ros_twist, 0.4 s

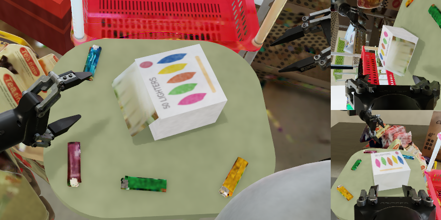R 396 -110 649, -7 82 -57, 100 9 1, 53. L 334 224 618, 58 -74 -33, -28 21 -94, 97. Camera 0 199 1207, 46 -16 -88, -8 -99 14

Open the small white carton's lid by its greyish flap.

right_twist: {linear: {x: 0.033, y: 0.179, z: -0.091}, angular: {x: 0.00, y: 0.01, z: 0.45}}
right_gripper: {position: 0.052}
left_twist: {linear: {x: 0.010, y: -0.076, z: -0.033}, angular: {x: 0.30, y: -0.32, z: -0.37}}
left_gripper: {position: 0.095}
